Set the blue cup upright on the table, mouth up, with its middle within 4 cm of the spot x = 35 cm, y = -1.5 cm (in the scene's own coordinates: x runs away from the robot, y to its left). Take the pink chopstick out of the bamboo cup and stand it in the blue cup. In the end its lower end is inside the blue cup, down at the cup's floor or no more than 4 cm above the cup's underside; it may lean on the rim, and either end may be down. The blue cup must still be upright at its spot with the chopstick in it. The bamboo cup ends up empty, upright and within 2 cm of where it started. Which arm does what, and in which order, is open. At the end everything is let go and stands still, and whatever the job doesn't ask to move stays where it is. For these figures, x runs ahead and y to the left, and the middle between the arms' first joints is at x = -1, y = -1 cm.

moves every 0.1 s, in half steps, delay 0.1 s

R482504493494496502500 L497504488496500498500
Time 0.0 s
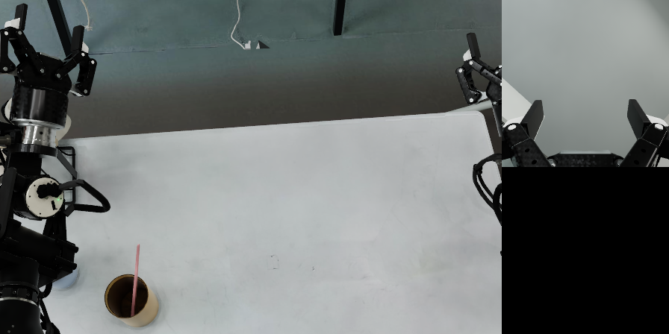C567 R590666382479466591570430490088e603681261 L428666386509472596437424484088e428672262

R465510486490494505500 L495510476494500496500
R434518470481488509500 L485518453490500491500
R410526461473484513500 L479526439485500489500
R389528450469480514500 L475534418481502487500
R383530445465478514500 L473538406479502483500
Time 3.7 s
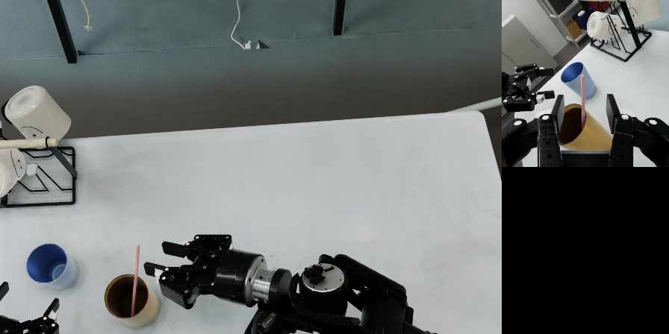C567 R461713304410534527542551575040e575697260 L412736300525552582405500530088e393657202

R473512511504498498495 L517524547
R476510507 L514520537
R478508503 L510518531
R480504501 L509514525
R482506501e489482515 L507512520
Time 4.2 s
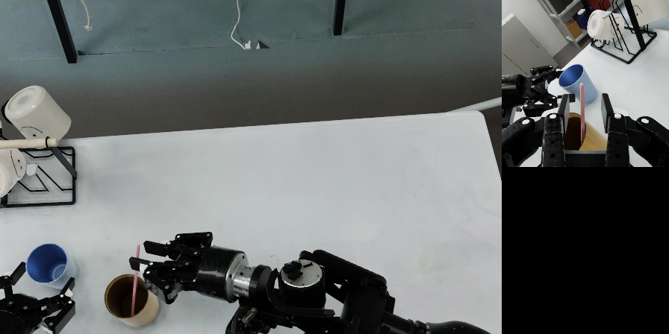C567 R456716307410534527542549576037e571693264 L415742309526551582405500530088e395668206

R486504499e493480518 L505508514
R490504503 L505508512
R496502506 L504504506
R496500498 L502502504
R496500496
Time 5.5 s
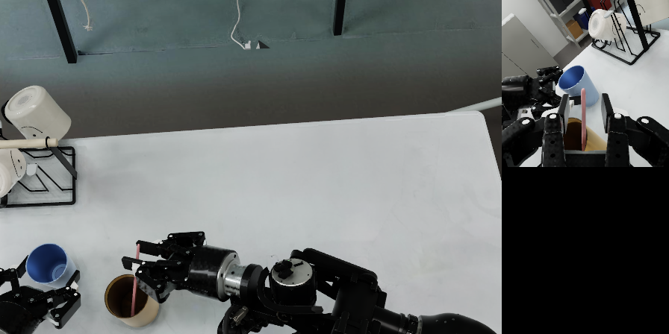C567 R454716307410534527542549576037e569691266 L416743311526550582405500530088e396672208

R500500500500500500463 L500500500502498500460
R500500500500500500476 L502500498500500498460
R500500500500500500495 L500500498500500500460
L498500500500500500460
L498500500500500500460
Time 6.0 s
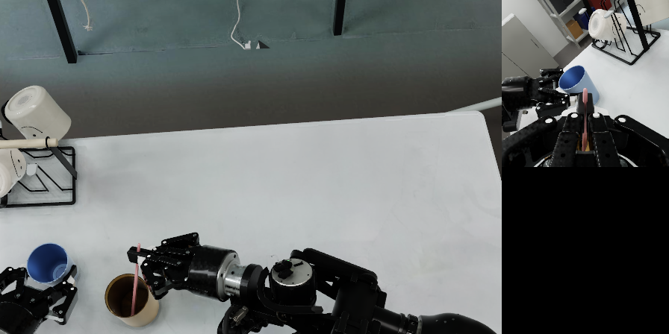C567 R454716307410534527542549577005e569691266 L416743311526550583404500530064e396672208

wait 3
R502484502
R504470502500502500496
R506438508504504500496 L502480500
R507418510504504500496 L504462502
R509394513506504502496e514452533 L524432509500502500490
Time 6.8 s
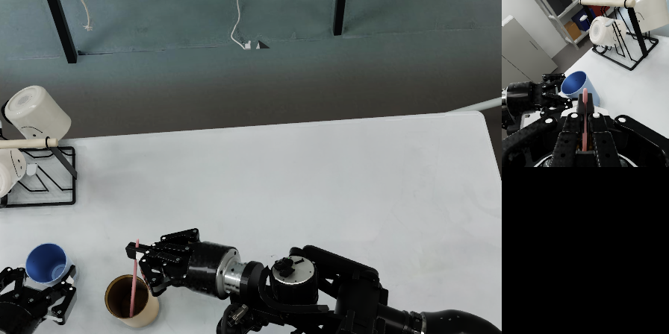C567 R454706308411534529543548576005e570688268 L416740311526550583404501529064e395669208

R511384515508504502496e514440539 L539412514500504502490
R525380519510504501496 L573410528502510502490
R537384518508504500496 L596422539502512500490
R569408520508504500496 L620438543504512498490
R593432521508504500496e588450507 L630450543506514498490
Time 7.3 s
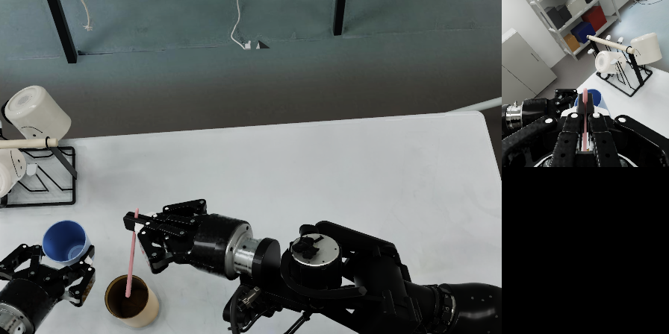C567 R462679311411531533545546577005e578676273 L434723318529552581406500534064e394666212

R613456526506506500496e607450494 L641468526504516496490
R621462527506506498496 L643472514504516496490
R623466525504506498496 L647486494502518496490
R621470523504506498496 L645492482504520496490
R619474523504506500496 L642500470502520496490
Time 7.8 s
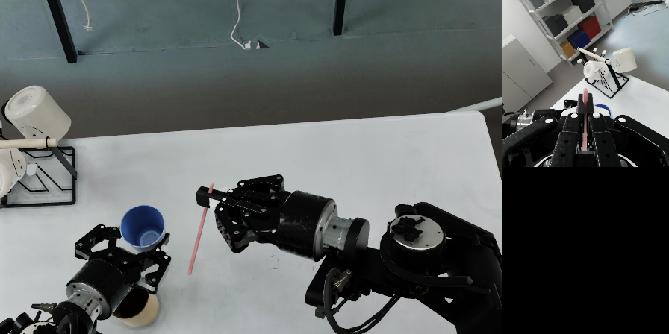C567 R490669315412530537547543577005e600667269 L467720318540551576411499546064e401678223

R617476523504506500496e591448443 L640506466502518496490
R607500520502506498496e579450442 L638516464502520496490
R597516521504506496496 L636524462500520496490e556546541
R567538514 L614534468500518498490
R547552511 L600540476502518498490
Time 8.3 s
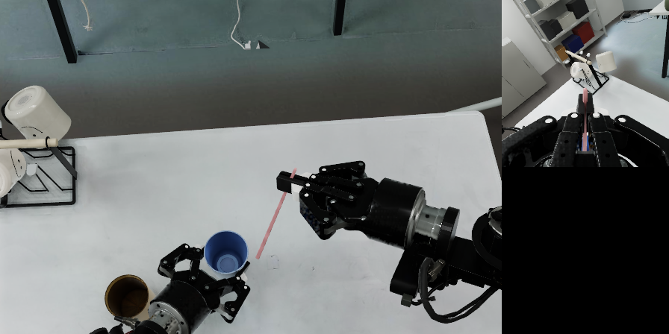C567 R511668319413529539548540578005e616660258 L495727310550551570419500559064e411689231

R528554504 L571544482502514498490
R518552503e511502485 L555544485500510498490
R512542503e507500490 L532538494
R510536503 L524534495500504498490
R508528502 L516528497
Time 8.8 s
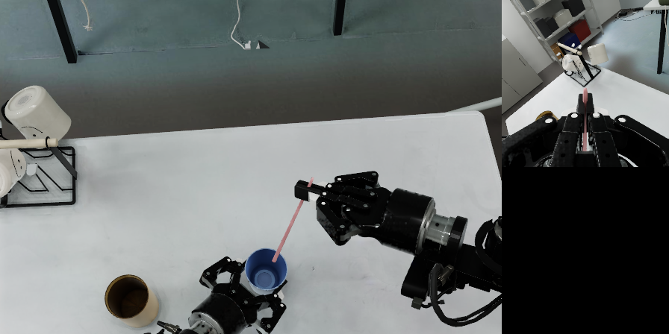C567 R516680320413529540549540577005e620662253 L509739306557550565425500566064e419695234

R506528500 L510524497
R504522498 L508518498
R502518498 L506516498
R502510500 L506506498
R500506500 L504500498
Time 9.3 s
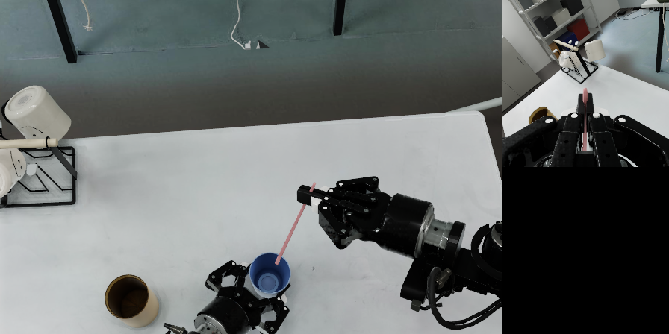C567 R517684320413529540549540577005e620663253 L510743306557550565425500566064e421696234

hold
hold
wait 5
R498516498
R496530496
R494560492
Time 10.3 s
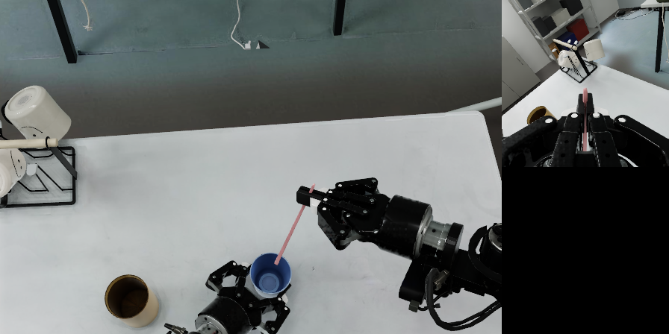C567 R517687320413529540550540577005e619665253 L511743306557550565425500566064e421696234

R493578490
R491586487
R489580487
R491566489
R492556492
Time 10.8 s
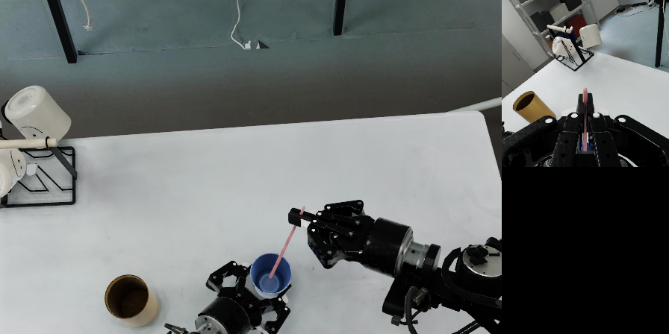C567 R515706318413529540550540577005e617672252 L511743306557550565425500566064e421696234

R494542494
R496536494
R496528496
R496524498
R498518498
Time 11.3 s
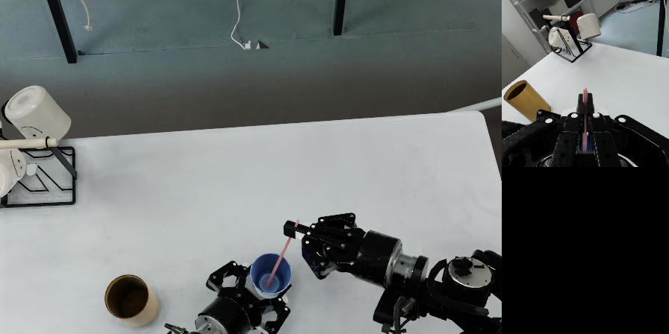C567 R514714317413529540549540577005e615677252 L511743306557550565425500566064e421696234

R498516498
R498510498
hold
hold
hold
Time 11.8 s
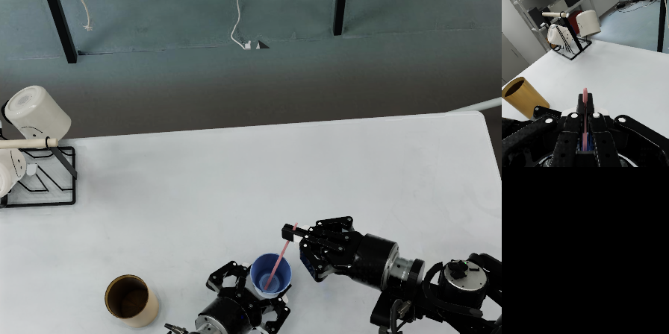C567 R514716316413529540549541577005e615678252 L511743306557550565425500566064e421696234

R500500500502500500540 L500500500500502500518
R502500500502500500540 L500500500500502500518
R502500498500500500540 L496500502500500500516
R502500500500500500524 L496498502
R514492495500500500512 L488490491
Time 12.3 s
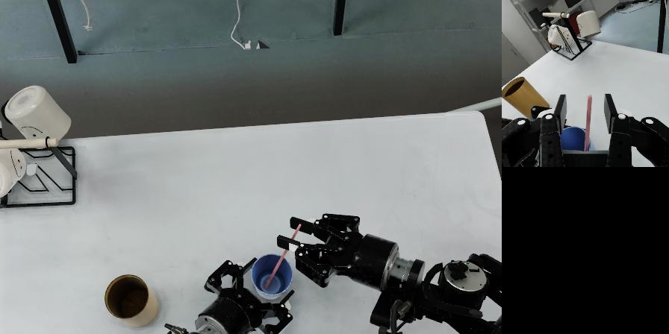C567 R513716316413529540549540577050e616677250 L511744305558550564426500567081e420695233

R529484488500500500505 L479482479
R553470479 L458470458
R574460474 L443460443
R587456479 L427458446500496502500
R589458483 L416462455500494502500
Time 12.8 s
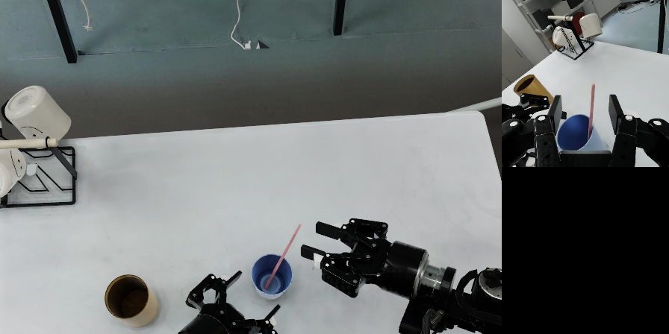C567 R526709311413528539548541577053e623669244 L501734296558549565425500567081e411690227

R571468490 L430474468498494502500
R550480495 L447486479
R526490497 L474492491
R510496501 L490500495e497500486
Le503506490
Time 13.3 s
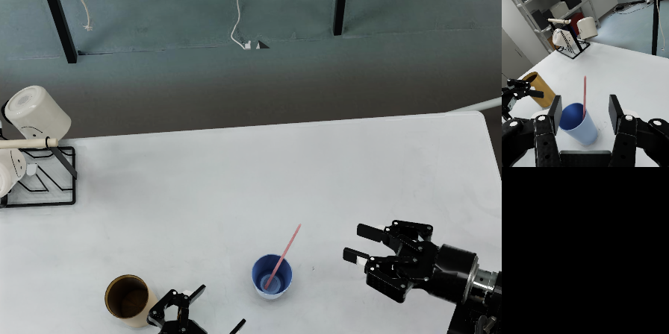C567 R537704309413529540549541577053e628661238 L490730292555550566423500564081e402682219

L502502496
hold
hold
hold
hold
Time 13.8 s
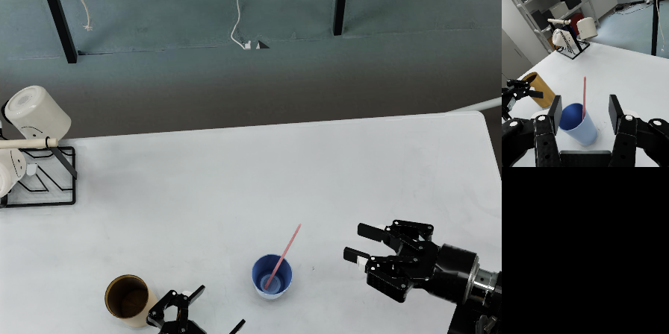C567 R537704309413529540549540577053e628661237 L490730291556550566423500564081e402682218

hold
hold
hold
hold
hold
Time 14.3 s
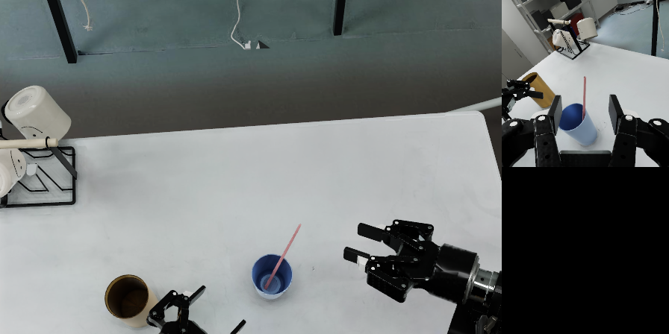C567 R537704309413529540549540577053e628661237 L491730291556550566424500564081e402683218

hold
hold
hold
hold
hold
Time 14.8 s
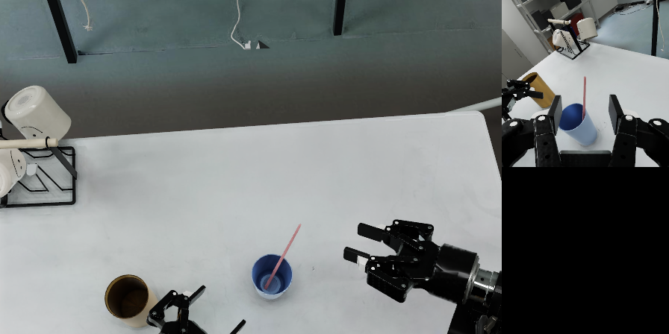C567 R537704309413529540549540577053e628661237 L491730291556550566424500564081e402683218

done
